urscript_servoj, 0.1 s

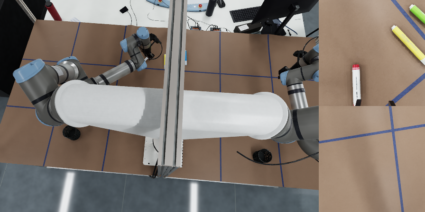R joints 90 -93 108 -111 140 3, 435 -742 276, -8 11 -99, -17 -98 -9, 87. L joints -47 -139 -66 -106 -120 -19, 653 163 92, 6 -6 -100, -64 -77 0, 43. Camera -243 18 1522, 33 2 -94, 7 -100 0
servoj([1.5709, -1.6287, 1.8875, -1.9424, 2.4419, 0.0585]) # right
rq_move(1) # right
servoj([-0.8195, -2.4330, -1.1504, -1.8474, -2.0921, -0.3310]) # left
rq_move(129) # left

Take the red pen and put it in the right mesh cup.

servoj([-0.8244, -2.4344, -1.1406, -1.8411, -2.0964, -0.3283]) # left
rq_move(128) # left
